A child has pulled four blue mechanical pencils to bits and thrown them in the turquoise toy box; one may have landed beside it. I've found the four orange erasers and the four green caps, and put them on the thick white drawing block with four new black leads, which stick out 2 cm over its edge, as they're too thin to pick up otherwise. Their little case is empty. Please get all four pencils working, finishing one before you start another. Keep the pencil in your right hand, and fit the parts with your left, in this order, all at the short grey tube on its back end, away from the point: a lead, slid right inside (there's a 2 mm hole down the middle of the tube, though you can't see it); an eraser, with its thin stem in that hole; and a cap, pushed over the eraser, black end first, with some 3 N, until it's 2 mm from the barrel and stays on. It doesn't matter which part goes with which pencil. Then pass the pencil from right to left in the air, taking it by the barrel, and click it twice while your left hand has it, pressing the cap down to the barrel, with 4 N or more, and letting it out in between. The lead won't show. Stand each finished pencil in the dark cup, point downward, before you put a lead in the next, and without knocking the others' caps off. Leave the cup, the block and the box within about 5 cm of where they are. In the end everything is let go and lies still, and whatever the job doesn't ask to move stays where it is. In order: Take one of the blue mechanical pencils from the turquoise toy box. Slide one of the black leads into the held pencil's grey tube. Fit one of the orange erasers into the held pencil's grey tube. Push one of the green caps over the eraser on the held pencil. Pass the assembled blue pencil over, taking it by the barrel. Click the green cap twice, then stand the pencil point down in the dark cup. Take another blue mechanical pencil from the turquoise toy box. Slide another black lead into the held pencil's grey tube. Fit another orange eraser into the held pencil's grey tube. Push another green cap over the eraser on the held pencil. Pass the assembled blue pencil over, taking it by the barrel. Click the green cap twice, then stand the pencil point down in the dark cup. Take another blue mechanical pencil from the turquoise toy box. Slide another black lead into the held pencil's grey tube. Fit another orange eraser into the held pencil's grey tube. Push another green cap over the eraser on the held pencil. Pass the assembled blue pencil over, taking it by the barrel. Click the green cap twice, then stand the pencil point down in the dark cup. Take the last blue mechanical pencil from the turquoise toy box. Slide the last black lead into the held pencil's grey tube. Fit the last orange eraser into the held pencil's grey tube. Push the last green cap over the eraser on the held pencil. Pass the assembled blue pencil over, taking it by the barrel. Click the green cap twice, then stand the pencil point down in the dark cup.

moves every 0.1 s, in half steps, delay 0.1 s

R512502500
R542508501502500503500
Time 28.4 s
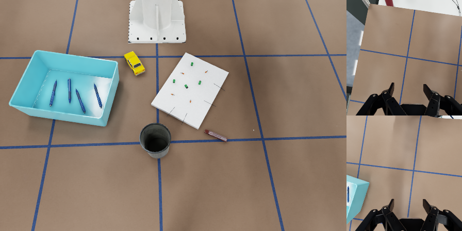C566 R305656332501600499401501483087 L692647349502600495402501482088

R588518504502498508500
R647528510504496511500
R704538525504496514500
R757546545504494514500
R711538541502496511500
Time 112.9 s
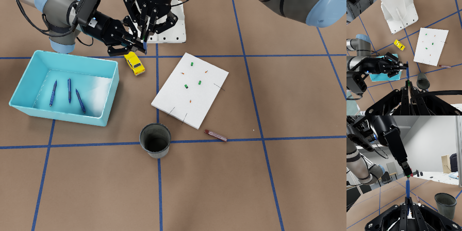C566 R486637366591521464459529413009 L486617359475596489592520465009

L499510505
L499510505
L499510505
L499508505
L499506503
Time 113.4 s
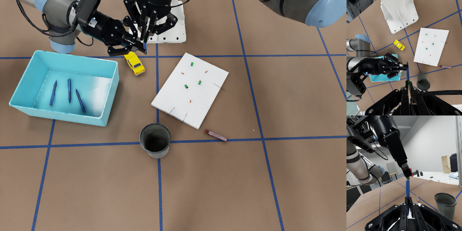C566 R486637366591521464459529413009 L486618359475596489592520465009

L499506503
L499504503
L499504503
hold
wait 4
L500500500500500500515
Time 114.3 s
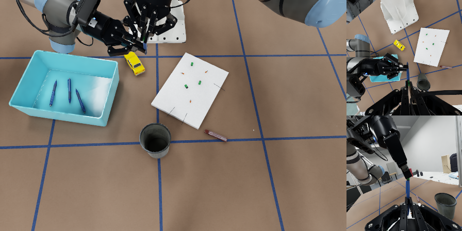C566 R486637366591521464459529413009 L485619360475596489592520465009

L500500500500500500515
L500500500500500500515
L500500500500500500515
L500506500489498504505
L499510503477496509500
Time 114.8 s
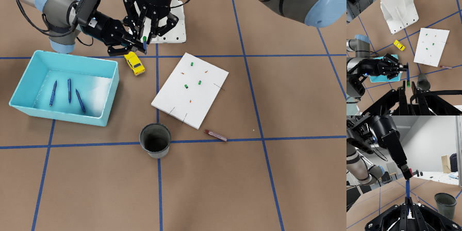C566 R486637366591521464459529413009 L485619360475596489592520465024

L498512504472494512500
L499514505467492515500
L499514505467492515500
L499514505467492515500
L499512505470494513500
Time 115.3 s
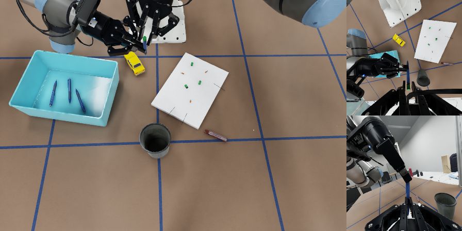C566 R486637366591521464459529413009 L485622361470592475591520465024

L499512505472494512500
L499510505474494511500
L498510504477494509500
L499508503479496508500
L499506503481496507500
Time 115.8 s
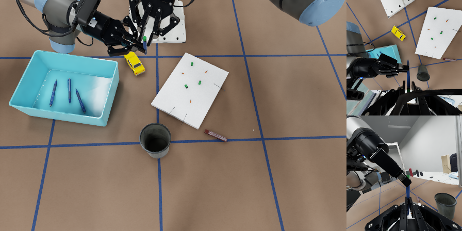C566 R486637366591521464459529413009 L485624361466586461591520465024

L499506503481496507500
L499504503485496506500
L499504503485496506500
L499504503487496505500
L499504503487498505500
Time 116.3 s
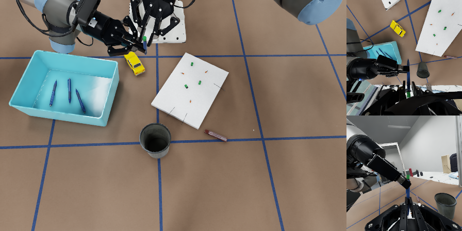C566 R486637366591521464459529413009 L485625362464581453591520465024

L499504503487498505500
L500504500487498505500
L500504500485498506500
L500504500485496506500
L499504503485496506500
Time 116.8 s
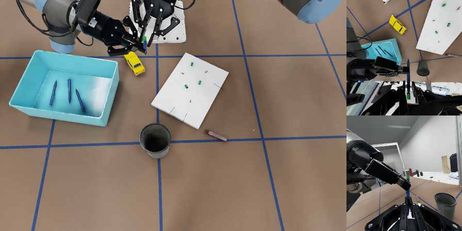C566 R486637366591521464459529413009 L485626362463576447591520465024

L499504503487496505500
L499504503490498503500
L500502500494498501500
hold
hold
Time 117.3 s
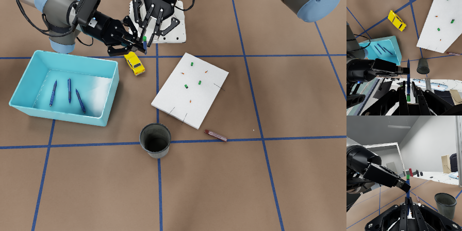C566 R486637366591521464459529413009 L485627363462572442592520465024

hold
hold
hold
L500500500500500500476
L500500500500500500476
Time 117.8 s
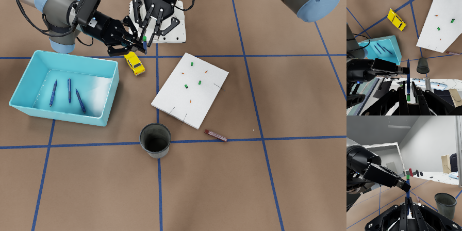C566 R486637366591521464459529413009 L485626363462572441592520465024

L500500500500500500476
hold
L500500500500500500490
L498500501500500500490
L500500500500500500490
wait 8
R500500500500500500515
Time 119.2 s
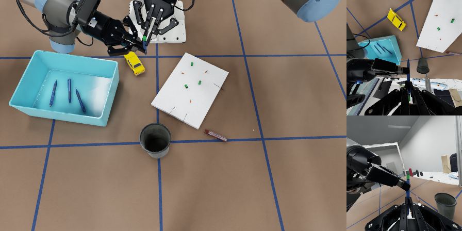C566 R486637366591521464459529413009 L485626363462572441592520465010

R500500500500500500515
R500500500500500500515
R497500499500500500515
R477484509500500500509
R456466516
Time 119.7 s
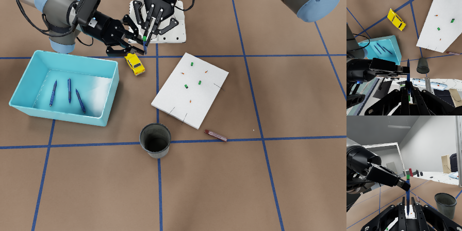C566 R486636366591521464459529413024 L485626363462572441592520465010

R456468516
R466474513
R479484508
R488492503
R494496501
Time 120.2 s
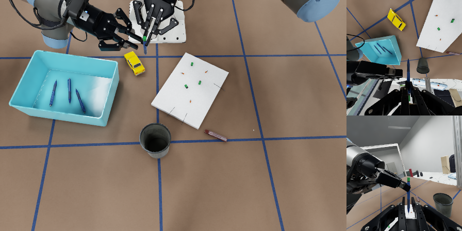C566 R481633368591521464459529413024 L485626363462572441592520465010

R496498500
hold
hold
hold
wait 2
R497494499510510506476 L500500500498502501490
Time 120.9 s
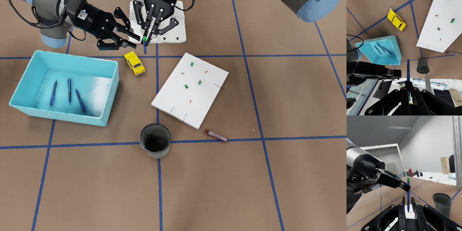C566 R480632368591521464459529413024 L485626363462572441592520465010

R496486500520520511476
R493478500531530517476 L500500500494508501490
R491474501539536519490 L500500500491510501490
R491470501542538520488 L500500500488514500490
R490468499544540521500 L500500500486516499490
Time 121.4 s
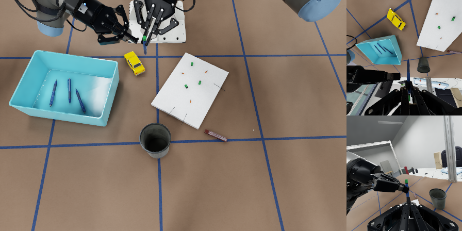C566 R480630367585530457448535422000 L485626363460570441591519462010

R492468498544540521500 L500500500484516500490
R493468495545540522500 L500500500484518500490
R494468494544542523500 L500500500484518500490
R496466493544542523500 L500500500484518500490
R498466492544542523500 L500502500483516498490
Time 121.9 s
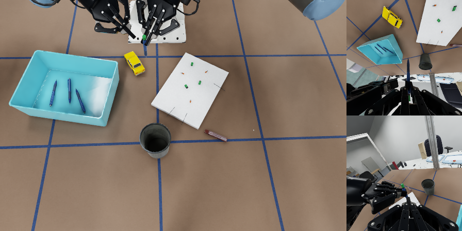C566 R479626367571551451430544444000 L485626363455565439587516453010

R497466490544542521500 L500502500483516498490
R499468491544542521500 L500502500483516498490
R501468490544542521500 L500500500486516499490
R503470489545542522500 L500500500486518499490
R504470491545542522500 L498500501486518499490
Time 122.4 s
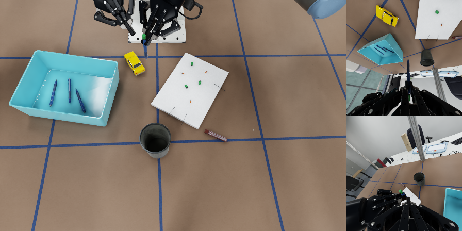C566 R479621365553569451415544472000 L485626363450560438582511444010

R506472490545542522500 L500500500484518500490
R507472492545542522500 L499500498484518500490
R509474492544542521500 L501500497484516500490
R511478491543540522500 L501500497484516500490
R510482494533532518500 L501500497487512498490
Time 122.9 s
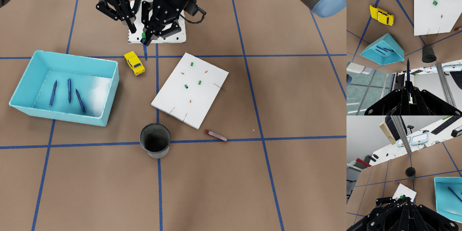C566 R480617364534585460407537501000 L485626363444555438577506436010

R510486494532530516500 L502500499488512500490
R511488496530528515500 L500500500490512499490
R511490496529526513500 L500500500490510499490
R511490496527526514500 L500500500493508500490
R512492497527526514500 L501500497495506499490
